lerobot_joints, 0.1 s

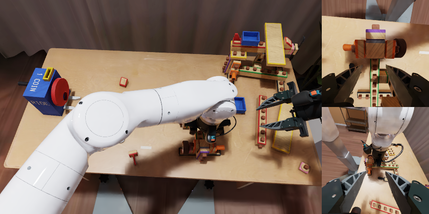R joints 5 -11 -9 -80 46 -9 86, 388 -317 271, 2 71 -71, 99 6 9, 49. L joints 2 -110 28 -48 -11 -19 -67, 402 -179 88, -1 -1 -100, -8 100 -1, 58. Camera 105 -46 829, 47 3 -88, 7 -100 0
{"right_j1.pos": 4.9, "right_j2.pos": -10.9, "right_j3.pos": -8.6, "right_j4.pos": -79.9, "right_j5.pos": 45.9, "right_j6.pos": -8.7, "right_j7.pos": 85.7, "right_grip.pos": 60, "left_j1.pos": 2.0, "left_j2.pos": -110.0, "left_j3.pos": 28.0, "left_j4.pos": -47.9, "left_j5.pos": -11.0, "left_j6.pos": -18.7, "left_j7.pos": -67.4, "left_grip.pos": 72}

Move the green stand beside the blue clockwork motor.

{"right_j1.pos": 5.5, "right_j2.pos": -11.0, "right_j3.pos": -9.1, "right_j4.pos": -79.9, "right_j5.pos": 46.0, "right_j6.pos": -8.7, "right_j7.pos": 85.7, "right_grip.pos": 61, "left_j1.pos": 2.2, "left_j2.pos": -110.2, "left_j3.pos": 28.3, "left_j4.pos": -47.7, "left_j5.pos": -10.8, "left_j6.pos": -18.8, "left_j7.pos": -67.2, "left_grip.pos": 73}
